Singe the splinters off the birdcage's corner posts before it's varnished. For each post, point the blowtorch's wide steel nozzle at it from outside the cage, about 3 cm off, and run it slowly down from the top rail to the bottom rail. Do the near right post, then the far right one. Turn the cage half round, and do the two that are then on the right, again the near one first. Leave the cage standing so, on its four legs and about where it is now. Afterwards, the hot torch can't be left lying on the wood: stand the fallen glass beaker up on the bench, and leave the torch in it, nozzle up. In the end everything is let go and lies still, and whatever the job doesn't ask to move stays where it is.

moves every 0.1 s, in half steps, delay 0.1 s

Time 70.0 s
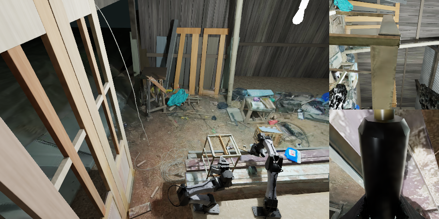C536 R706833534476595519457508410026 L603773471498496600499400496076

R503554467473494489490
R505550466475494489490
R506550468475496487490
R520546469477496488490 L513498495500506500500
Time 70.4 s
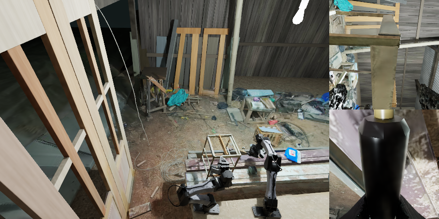C536 R705838535478596516459506409026 L603773471498496600499400496076

R533544469480498490490 L525496493500512500500
R563530469488498492490 L560490482498528502500
R588514470496494493490 L587486474498538502500
R614478448508488490490 L623480463495550507494
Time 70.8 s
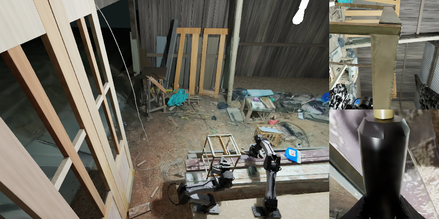C536 R708841536480596517459508409026 L609773468508497600498400497076

R625438432520482488490 L641478459494554509494
R605396401528482488490 L651480457490554512493
R578350390538480488490 L655486459489552515500
R548332382543482489490 L658492462485548515495
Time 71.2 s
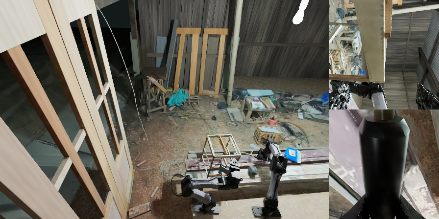C536 R728837525483595526460517410026 L632769462534501594504400499068

R532340377543486491490 L660496464482544514500
R521368369539492492490 L661500470480540512494
R517390362536496495490 L660502474478538511500
R515400360537502491490 L656506487477532509494
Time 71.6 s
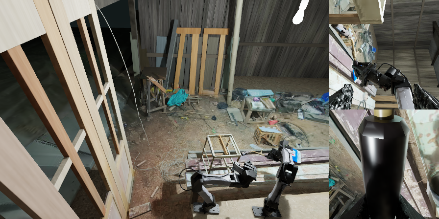C536 R734814506487587548461540417026 L659770457552512585515401505061

R509396363542506487490 L653506498477528507500
R499392365547508482490 L647508519478518504494
R494388371551510478490 L647516532480514504495
R489398384548510474490 L633526551486506503495
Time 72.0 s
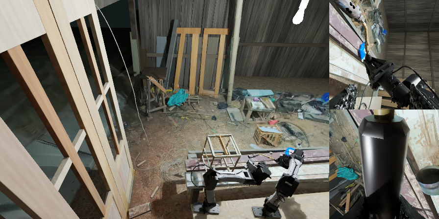C536 R737798483499574568457561433026 L684772458560522577520403513053

R485408397544510473490 L617530564492502502500
R483434428534506477490 L582522563
R484454450525502483490 L560504555499500494500
R487476478514498489490 L536482536500502490500
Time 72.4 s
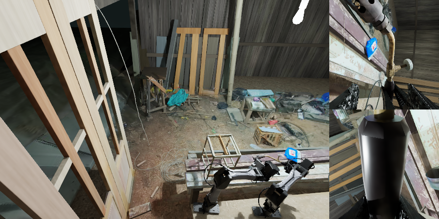C536 R736786468515558580460578451026 L698781467559530575526405517051

R492488491507496495490 L525470522502500487500
R497494496503496495490 L517470515502500487500
R497494496503496495490 L515476513502500489500
R499494496 L513478514502500491500
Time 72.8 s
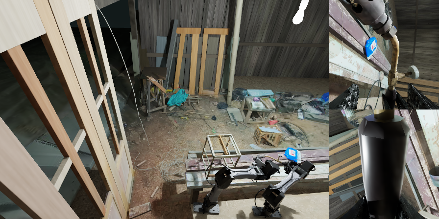C536 R735785468514555582461579453026 L699780468560529575525405517051

R499494496 L513478514502498491500
R499496496 L511482514503498493500
R500496498 L508490509
R498496498 L503498505
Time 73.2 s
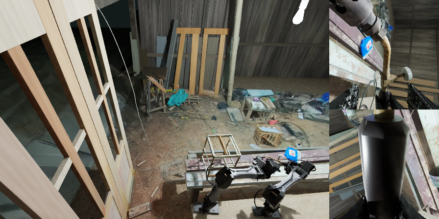C536 R736784468514555583463580453026 L701777469561526575521404516051

hold
hold
hold
hold
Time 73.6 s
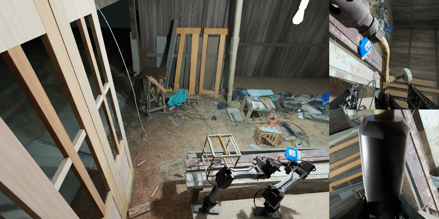C536 R735784468514554583464581453026 L701777470561526575521404516051

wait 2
L506504511
L514506520502498502500
L528510537505496505500
L538514547507494507500
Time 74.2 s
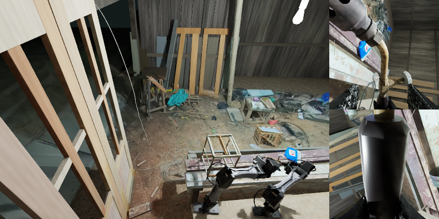C536 R735784467514554583464581453026 L703778473559525576521404515051

L536512546505496505500
L528512537
L519506525
L516500517
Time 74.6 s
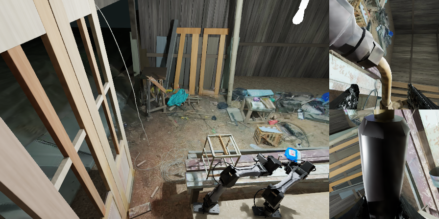C536 R735784467514554583464581453026 L708781480556526578524404514051

L517500513
L515504513
L512504508500502500484
L507504503500502502484
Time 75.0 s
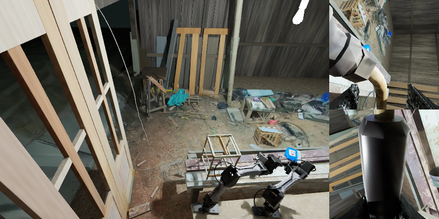C536 R735784467514554583464581453026 L710781483557525578523404514044

L504502499500502500491
hold
hold
hold
L502502498500500500485
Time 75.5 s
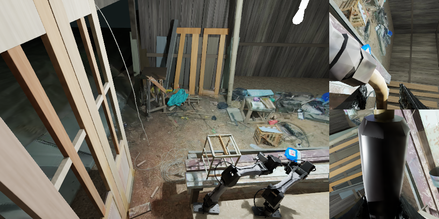C536 R735784467514554583464581453026 L710781483557525578523404514035

L502502498500500502485
L500502498500500502492
hold
hold
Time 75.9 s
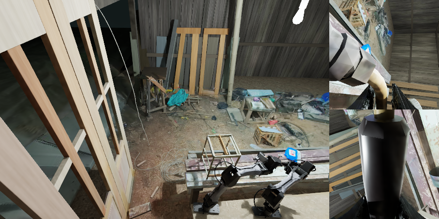C536 R735784467514554583464581453026 L710781483557525578523404514021

hold
L500502500500500500479
L500502500500500500479
L502502498500500500491
L500502498500500502491
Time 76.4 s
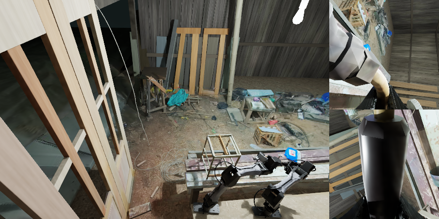C536 R735784468514554583463581454026 L710781483557525578523404514010

L500502498500500502491
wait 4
R500502500498500498540
R500502500498500498540
R502502500498500498536
R504508497498502500507 L498480500500500490491
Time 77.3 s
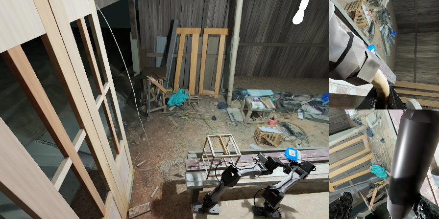C536 R735783468514554583463581454065 L710784483556528578528405514010

R504506497 L496474501500500488491
R504506497 L498472500500500488491
R502506500 L500472498500500488491
R502506500 L500474498500500488491
R499496484 L498474498500500488491
R498488468 L498474498500500490491
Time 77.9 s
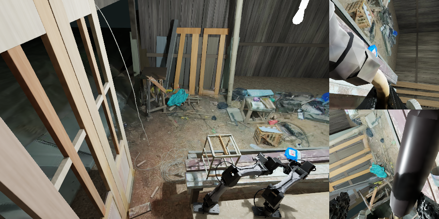C536 R735783467514553583464581454069 L711785483556528578529405514010

R493472444496502503500 L498474498502500489491
R481462428495500505500 L498474498502500489491
R507484433497498517505 L498476498502500489491
R534516446498494533505 L498478498500500492491
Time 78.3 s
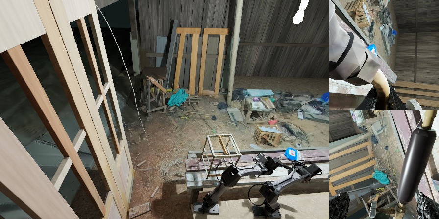C536 R739773456525551583469585457071 L711784483557528578527405514010

R567560476502486551507 L484486503500500500491
R590584500508478560500 L473494506501500506491
R581598529508472558506 L447512513502502522491
R571598547506468552500 L425532521504504538491
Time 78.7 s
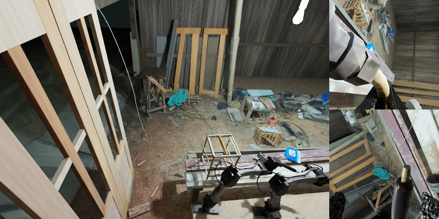C536 R755784454510555583454577455079 L710783482558527577527405514010

R540592569497464544505 L414544528509508555491
R522596589488460543500 L411550526513510567491
R491600596475458538505 L424548515519516572491
R473602587462460532500 L436544505521520573491
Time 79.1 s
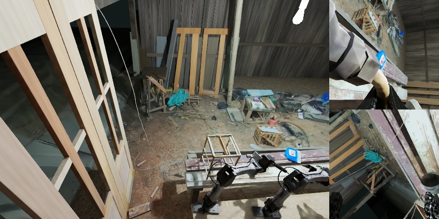C536 R767801468481556580452566442085 L696785487553534577545411508010

R451596573449464520500 L449536498525526573491
R441588561441468512500 L454526495527528572491
R430584547436474505500 L458516492530528569491
R430582539433478499500 L461508489534528569491
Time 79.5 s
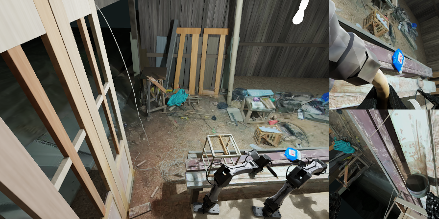C536 R759812484466571562470554421087 L690785486553538576567426490010

R428582529431482493505 L460500484536530566491
R429582524432484485505 L459496480538530566491
R428584519434486479500 L453486471541532563491
R430584516435488472500 L448480466543532561491
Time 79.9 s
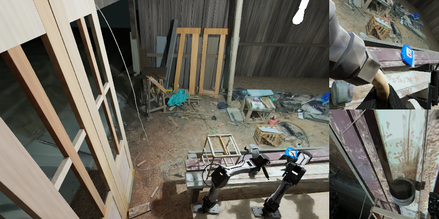C536 R748818493467585541487539409091 L686780484555536576577443471010

R433586509439490469500 L431464459546530556491
R433590501438492468500 L419450453549530549491
R451584489445498472500 L403442452549526541491
R469574480453504477500 L394438458547520533491
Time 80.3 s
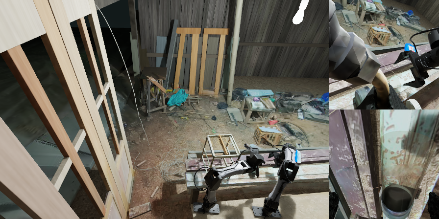C536 R734825502479595522506524403091 L673769478559528575579464451010

R491560467460510486500 L396448470540512525491
R504550460466512493500 L406458480535506520491
R506546458469512496500 L435486491524502518491
R502544459471510500500 L460506502518500519491
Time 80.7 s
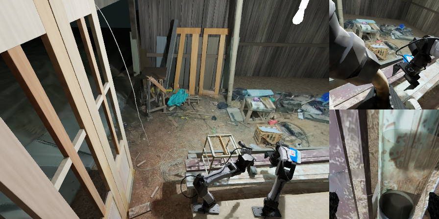C536 R731828504488598515510517402091 L654754472563513577577475441010

R500544459472510502500 L491522508510500520491
R500544457472510504500 L511530512506500521491
R496536462474508503500 L520530510504502520491
R494522469480506504500 L520528510502502518491
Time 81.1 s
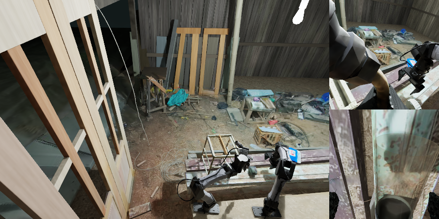C536 R732832502489599509507510401091 L648752471562509578578479440010

R493508477488502502500 L520528510502502518491
R495500485494502501500 L520528510501502516491
R494498491 L520526508501500516491
R497496496 L518524507500500512491
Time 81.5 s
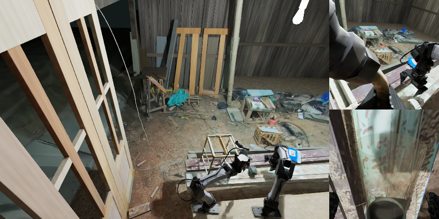C536 R732834499489599504505504400091 L649754472562511578578483440010

R498494500 L511516504500500508491
R500494500 L502508500
R498496502
R500496502
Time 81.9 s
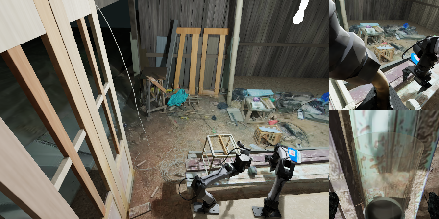C536 R731834499488599503505504400091 L651756472562513578579486440010

R498496502
R500496502
R500496502
R500494502
R500494502
R500506500498500502500
R500516498493502505500
R497540496492502512500
R493562497489502518500
R491576498490502522500
R492578502492502522500
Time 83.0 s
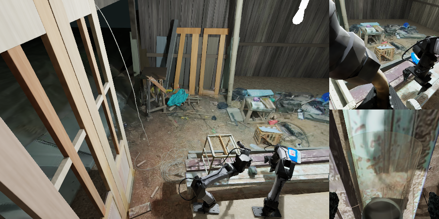C536 R731839497484599499504499400091 L651756472562514578579486440010

R493562507500500518500
R495548515503498516500
R495542515505498513500
R497544515503498514500
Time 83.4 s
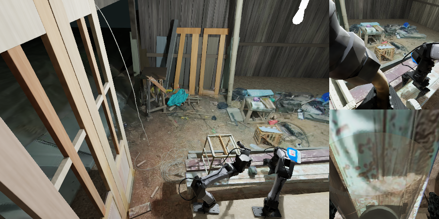C536 R730844497479598497502498400091 L651756472562514578579486440010

R496538511502498512500
R498530511502496510500
R500524508502496508500
R500522508502496508500
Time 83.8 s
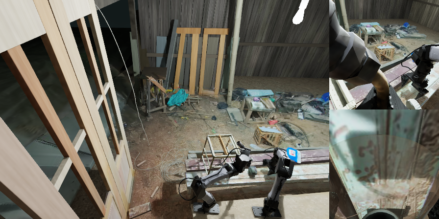C536 R730846497477597498503498400091 L651756472562514578579486440010

R500522508501498506500
R500522508501498506500
R500520508
R499512504
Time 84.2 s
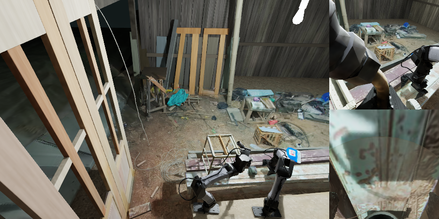C536 R730848498475597498503498400091 L651756472562514578579486440010

R499504504
hold
R500500500500500500460
R500500498500500500460
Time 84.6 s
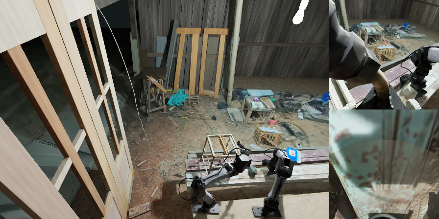C536 R729849498474597498504499400078 L651756472562514578579486440010

R500500498500500500460
R500500498500500500460
R500500498500500500460
hold
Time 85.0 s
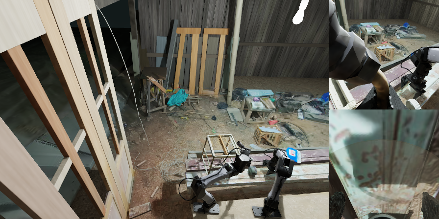C536 R729849498474597498504499400079 L651756472562513578579486440010

R500482498
R500464498
R498436502507494496490
R495408507516488491490
R490394512531478483490
R485384515542470477490
R481382518553464471490
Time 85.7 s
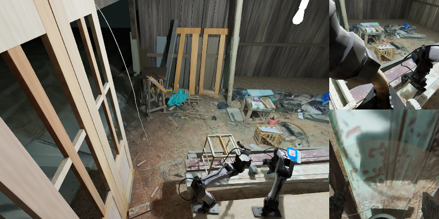C536 R730845499477597502509505400079 L651756472562513578579486440010

R478396523557460468490
R475412529557456468490
R479420537558456466490
R480418543562456465490
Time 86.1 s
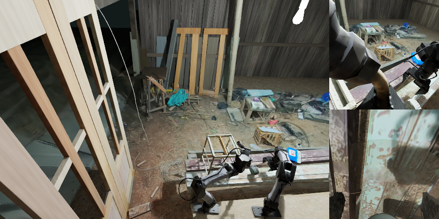C536 R726834499487597521531524408079 L651756472562513578579486440010

R478412545566458464490
R477406547570456463490
R475402550572456463490
R471402551572456461490
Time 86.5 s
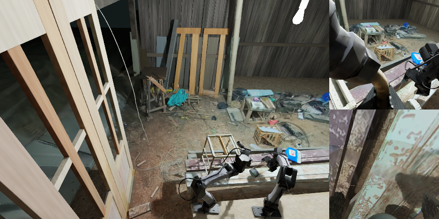C536 R722830499494592539552536422079 L651756472562513578579486440010

R469400551574454461490
R468398551576454460490
R468392551577454458490
R467390549577456456490
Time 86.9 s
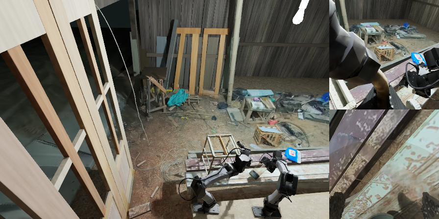C536 R717827499496583556571541443079 L651756472562513578579486440010

R465386550579454456490
R464384546580456453490
R462384544582456453490
R461390538580456449490
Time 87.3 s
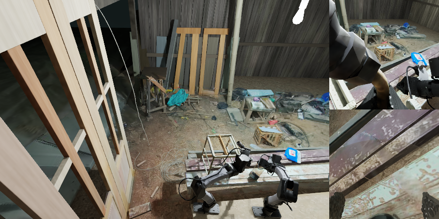C536 R711824499495569572586539468079 L651756472562513578579486440010

R462396532577458446490
R462408526574460444490
R461416518572462443490
R462432512568466443490
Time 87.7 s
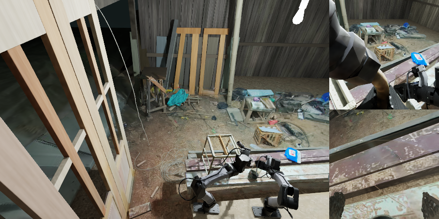C536 R705819499491549586596526495079 L651756472562513578579486440010

R462444506564468442490
R473466506552478455490
R483484507538486468490
R491492508527494480490
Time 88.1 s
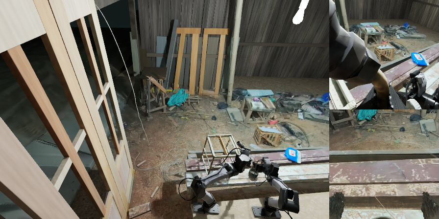C536 R700819498488533593599507511079 L651756472562513578579486440010

R496500509518496488490
R495504505511498494490
R495510503505498497490
R496510501
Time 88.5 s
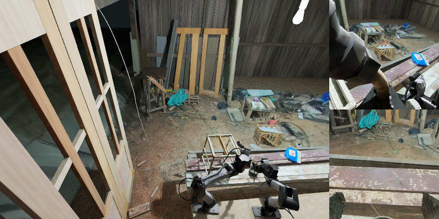C536 R700819499487526596599500513079 L651756472562513578579486440010

R496510499
R495510497
R495510497
R495510497
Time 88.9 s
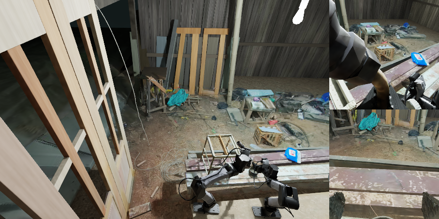C536 R700819500487524596599499514079 L651756472562513578579486440010

R495510497
R495510497
R495510497
R496510499
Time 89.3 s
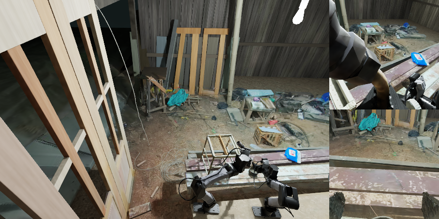C536 R700819499487524596599499514079 L651756472562513578579486440010

R496510499
R498508498
R498510498
R500508498
